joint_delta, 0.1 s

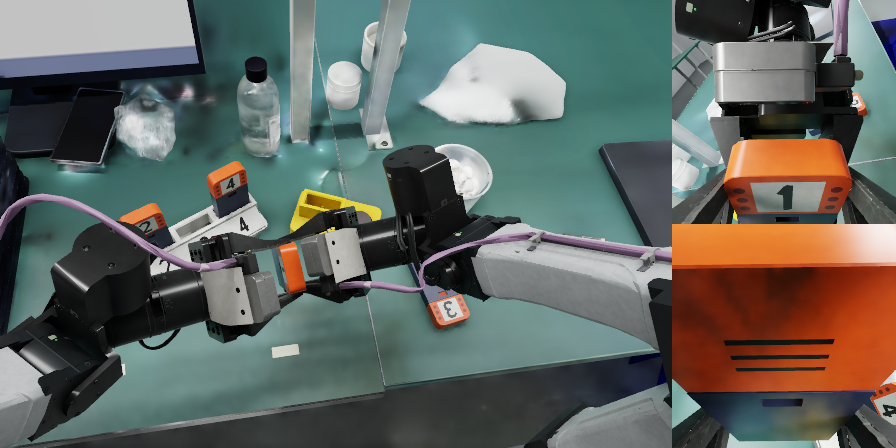R joints 25 90 41 10 -54 -65, 270 -35 152, 8 93 -37, 86 13 50, 53. L joints -42 82 34 33 31 39, 239 -24 203, 27 -94 -23, -86 -12 -50, 53. Camera -1 -1 707, 49 -15 -86, -16 -98 8

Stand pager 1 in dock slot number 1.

R500500500500500500465 L500500500500500500459
